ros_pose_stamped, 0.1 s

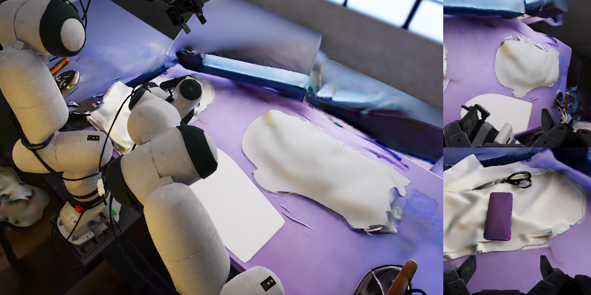R 448 357 141, 23 53 -82, 91 -40 0, 89. L 587 367 445, 13 -63 -76, 15 -75 65, 89. Camera -84 -364 1060, 45 41 -80, 67 -74 0
right_pose: {position: {x: 0.4475, y: 0.3567, z: 0.1412}, orientation: {x: -0.799, y: -0.520, z: -0.252, w: 0.166}}
right_gripper: {position: 0.0891}
left_pose: {position: {x: 0.5867, y: 0.3668, z: 0.4454}, orientation: {x: 0.935, y: 0.092, z: 0.035, w: 0.342}}
left_gripper: {position: 0.0886}

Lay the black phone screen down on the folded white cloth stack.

right_pose: {position: {x: 0.4471, y: 0.3256, z: 0.1609}, orientation: {x: -0.800, y: -0.519, z: -0.252, w: 0.166}}
right_gripper: {position: 0.0892}
left_pose: {position: {x: 0.5867, y: 0.3669, z: 0.4454}, orientation: {x: 0.935, y: 0.091, z: 0.035, w: 0.342}}
left_gripper: {position: 0.0887}
